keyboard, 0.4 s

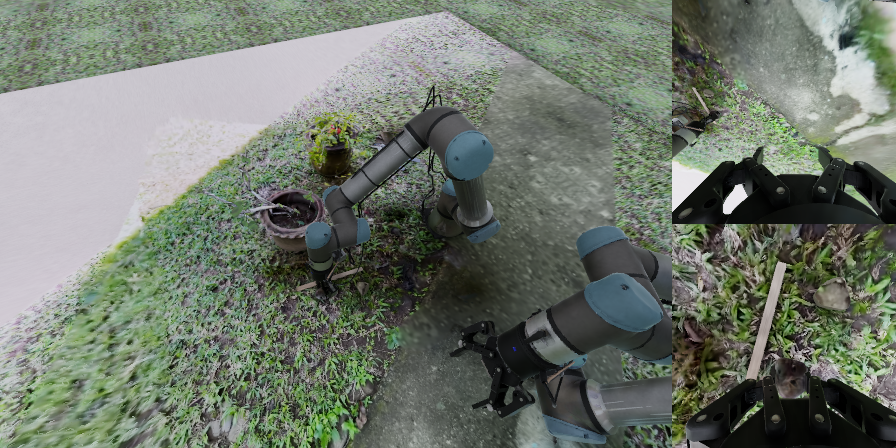R -37 1093 577, 4 99 -9, 58 -10 -81, 43. L 242 682 178, -48 87 -11, 22 0 -98, 88. Camera 1130, 0 78 63, 100 0 0

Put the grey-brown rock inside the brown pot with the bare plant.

R> r20 w1 x40
